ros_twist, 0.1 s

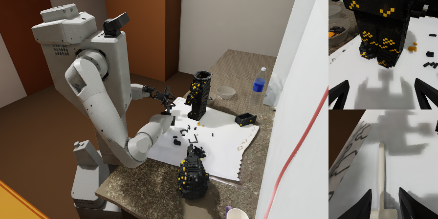R 377 127 50, 5 72 -69, 100 -7 0, 37. L 407 282 121, 92 3 -38, 2 -100 -2, 89. Camera 450 -1053 964, -7 82 -56, 100 9 0

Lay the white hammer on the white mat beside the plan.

right_twist: {linear: {x: 0.005, y: 0.021, z: -0.014}, angular: {x: -0.01, y: 0.04, z: -0.02}}
right_gripper: {position: 0.038}
left_twist: {linear: {x: 0.000, y: 0.000, z: 0.000}, angular: {x: 0.00, y: 0.00, z: 0.00}}
left_gripper: {position: 0.089}
